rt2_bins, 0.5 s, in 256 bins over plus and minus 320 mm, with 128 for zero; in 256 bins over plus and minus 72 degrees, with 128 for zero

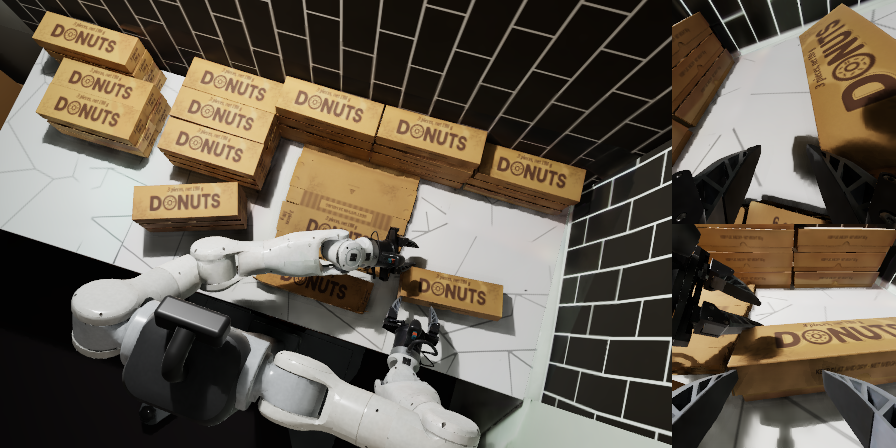R 263 -415 69, 86 2 -51, 2 -100 0, 80. L 400 -365 56, 31 -75 -59, -93 -11 -35, 44. Camera 120 -238 1412, 21 7 -97, 33 -94 0

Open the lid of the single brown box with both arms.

0 136 129 144 128 128 128 0 127 128 128 128 128 128 111
